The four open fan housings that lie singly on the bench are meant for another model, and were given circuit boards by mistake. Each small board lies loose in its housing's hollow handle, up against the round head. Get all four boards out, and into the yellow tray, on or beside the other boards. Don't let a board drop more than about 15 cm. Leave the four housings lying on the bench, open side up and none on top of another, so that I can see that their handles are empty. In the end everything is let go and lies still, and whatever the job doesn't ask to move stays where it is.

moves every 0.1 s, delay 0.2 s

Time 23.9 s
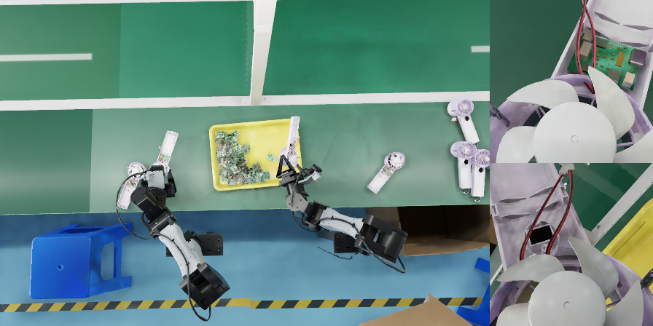C582 R538836303482523596561579493063 L424845292494560580600500508063

R545520496490498476490
R543521495491499478490
R545521495491499477490
R546524494490498476490
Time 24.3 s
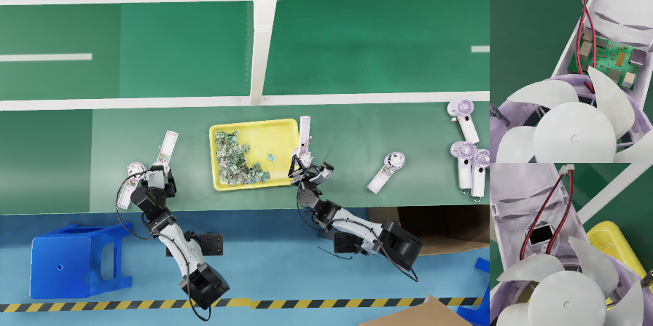C582 R550838303487532594573567487063 L424845292494560580600500508063

R542523495490498478490
R543523495490498478490
R543526494489497477490
R540525493490498479490
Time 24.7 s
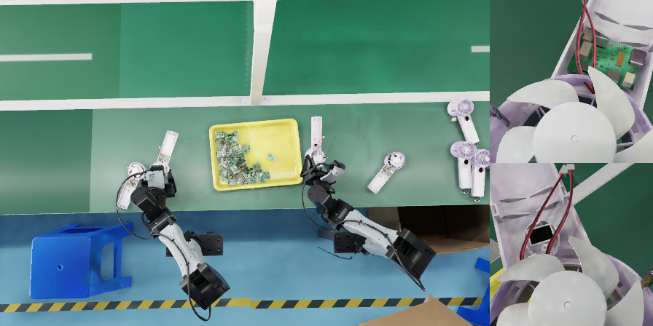C582 R561841303492541591583553483063 L424845292494560580600500508063

R540527493490498478490
R540529493490497477490
R537528493491498480490
R535530493490498479490 L510496502502499495490
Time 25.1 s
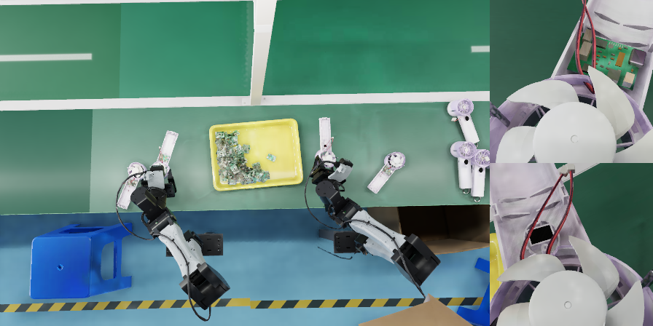C582 R572847303500549587591536480063 L424845292494560580600500508063

R532531493490497478490 L522491504505497490490
R528531494490498478490 L534489506507495486490
R523532493490498479490 L539493505506492483490
R517525495492498482490 L537502503504490481490
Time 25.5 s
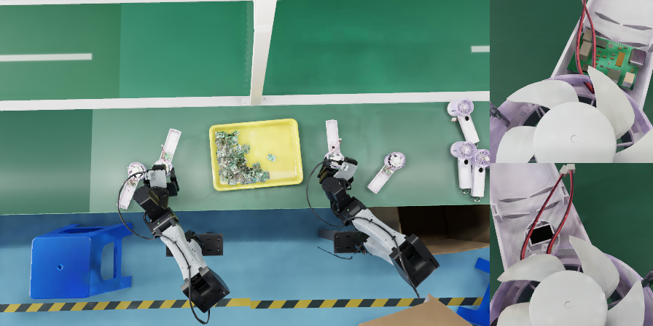C582 R581855302509556582596516478063 L431840294498554584600495506063

R515519496496500487490 L533506503503488480490
R514514498499501492490 L530506504503486480490
R514511499501502495490 L528504505504485481490
R514509498501503496490 L527502507505484482490
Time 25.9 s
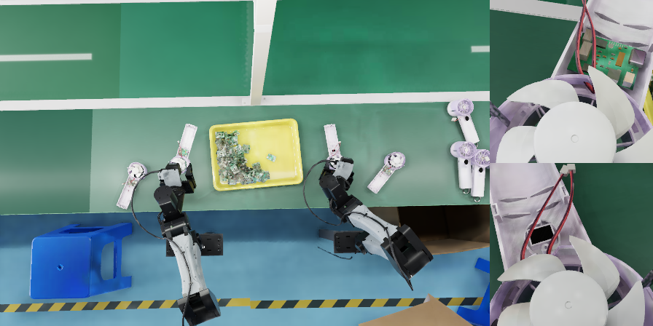C582 R582862301513561578598503482063 L447837296507548587597477505063

R512507498501503496490 L525501508506483482490
R511506498501502497490 L522501509507483483490
R511506498501502496528 L521500510507482483490
R512506497501502496528 L521501511508481483490
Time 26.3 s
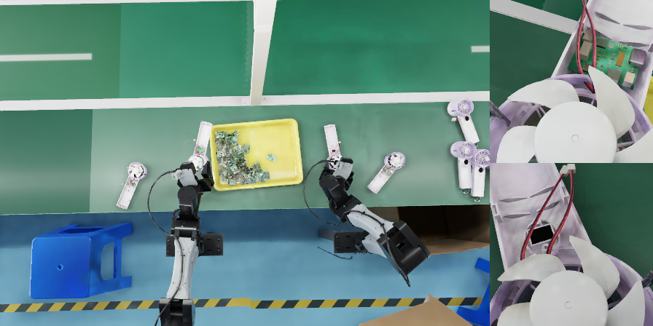C582 R583863301513560579598503481063 L463835298513541590591460505063

R512506497500503496520 L521500511508482483490
R513497495500503496500 L521498511510481483490
R513489494500503496500 L521495512511481482490
R512482494500503496500 L522491512512482482490
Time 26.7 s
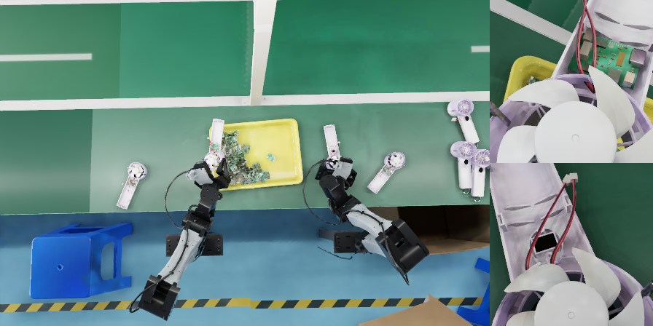C582 R582864302513560579598503482089 L476838301512537592584447510063

R511471492500503496500 L522489513513482481490
R509466489499503495500 L524485515514483480490
R510465485498503495500 L526482515515484480490
R522476481495506494482 L527483514514484479490
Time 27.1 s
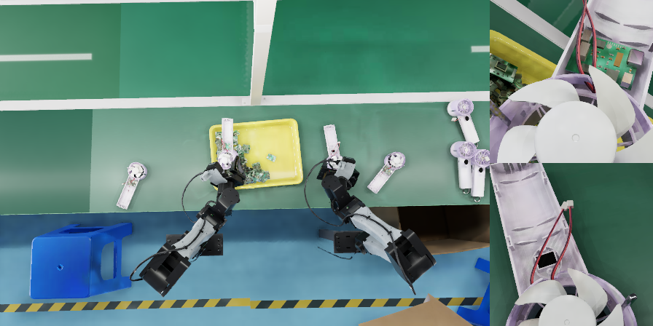C582 R583854301512557581598505481089 L489840303509530595575435513063

R536487479492510494482 L528485513514484479490
R544494478491513494490 L527489512512485480490
R549500478491516495500 L526493511511486481490
R550504477491518496500 L526495510511486482490
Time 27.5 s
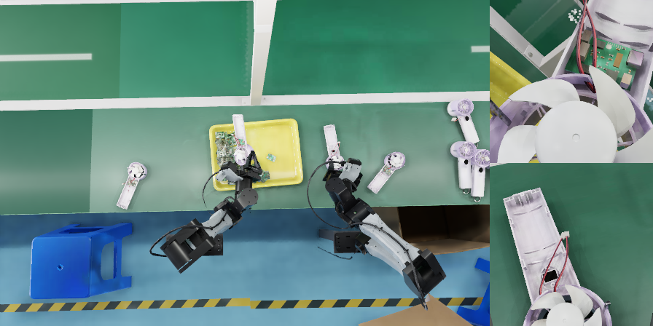C582 R587844298516559579597505477072 L503837307507518598560421510063

R550508476491518497500 L526498509510487483490
R550510476492518498500 L527501508509487484490
R548510477492518499500 L526503507508488484490
R544512477492516500500 L524505506507488485490
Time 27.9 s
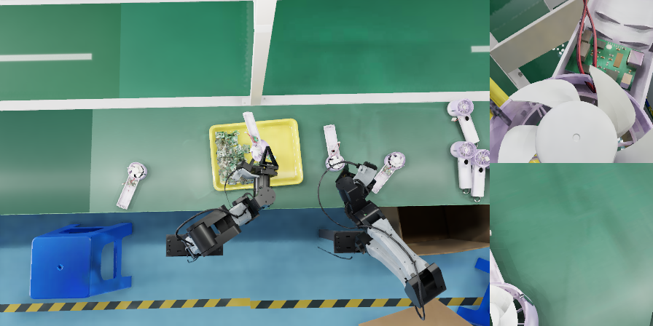C582 R600844293529563572592504460072 L517835310502507600544410505063

R531514479492511499500 L512507504505490490490
R525514480492509499500 L508509503503491493490
R522515482492507499500 L506510502502492495490
R524515482492508499500 L509512503502493496490
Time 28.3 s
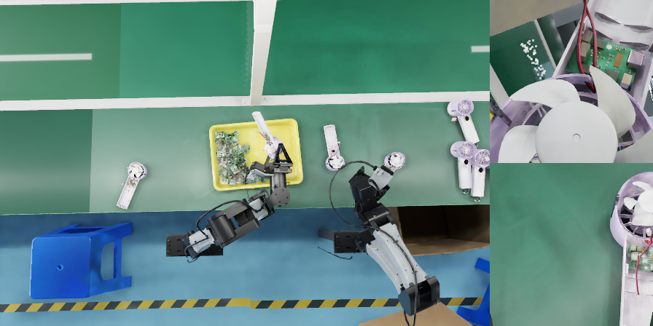C582 R610844290537565566585504448072 L526834312496499600529404500063

R521513483493507500500 L508514501501494498490
R517513484493505499500 L504515501500494500490
R514513485493504499500 L502515501499494501490
R513513486494503498500 L502515501499495502490
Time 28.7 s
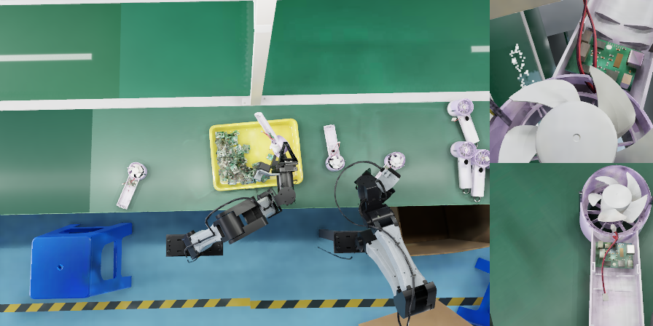C582 R616844287542568561580504440072 L531833314492495600520402497063

R513513487494503499500 L502516500499496503490
R513512487494503499500 L503518500499496503490
R512512487494502499500 L502518500498496504490
R508512488494501498500 L500517500500498483490
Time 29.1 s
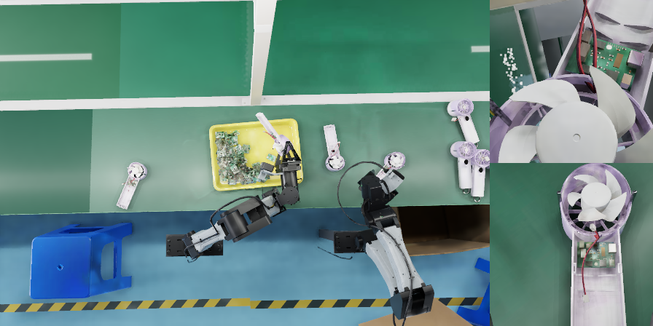C582 R619845286544569558577504437072 L533833314489493599515401495063

R505512489495500498500 L497516499502500461490
R504512490494500498500 L496517499504502442490
R504512490494500498500 L496517499505503433490
R504511490495500498500 L496517499503502451490
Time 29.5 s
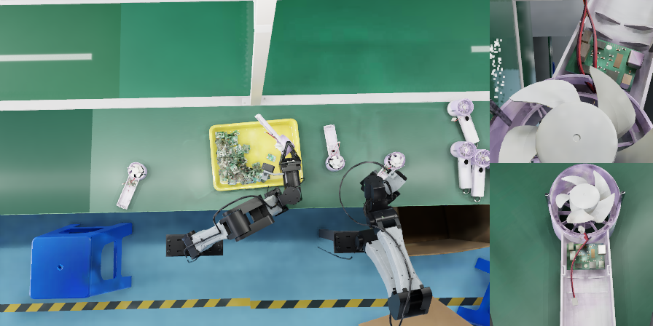C582 R620845285544569557577504436072 L534833314488493599483402491063

R504511491495500498500 L496517499501500471490
R504511491495500498500 L496517499499499488490
R504511491495500498500 L496517499498498496490
R504511491495500498500 L496518499497498501490
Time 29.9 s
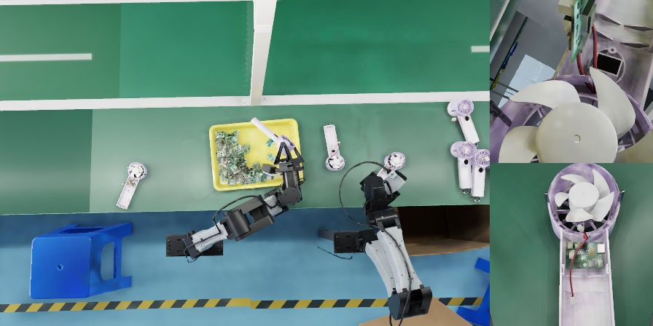C582 R620845285544569557577504436072 L534833314488493599443419487063

R504511491495500498500 L496518499497498503490
R504511491495500498500 L497518499497498504490
R504511491495500498500 L497518500497498505490
R504511491495500498500 L497518499497498505490
